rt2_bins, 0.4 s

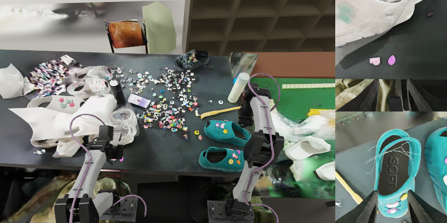R 398 -363 179, 0 -12 -99, -96 28 -3, 35. L 230 292 126, 29 1 -96, 0 -100 -1, 34. Camera -93 17 1007, 55 2 -83, 4 -100 0

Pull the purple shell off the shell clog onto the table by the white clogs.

0 121 130 131 128 127 129 152 128 128 128 128 128 128 158
